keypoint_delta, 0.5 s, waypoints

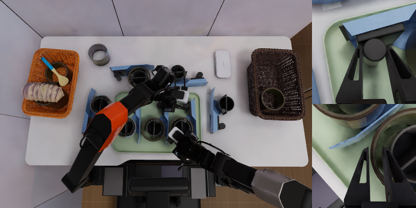R 70 790 22, -45 80 39, 65 0 76, 14. L 115 795 156, 76 61 -20, -25 0 -97, 26. Camera 847, -1 98 20, 100 1 0

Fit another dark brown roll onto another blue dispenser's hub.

R501500500503500505497500498 L500499499495501487503500514
